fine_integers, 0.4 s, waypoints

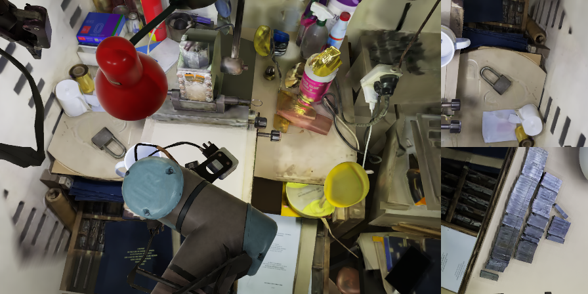R 388 57 222, 29 -16 -94, 90 37 22, 32. L 461 338 549, 29 26 -92, -19 96 21, 60. Camera 171 5 877, 46 6 -88, 13 -99 0
38801,5692,22162,15962,23011,480,3250,46075,33781,54886,-2187,27950,3406,6040

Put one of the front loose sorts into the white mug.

38050,2473,13644,21808,22653,-24,3266,46051,33800,54897,-2189,27954,3406,6045
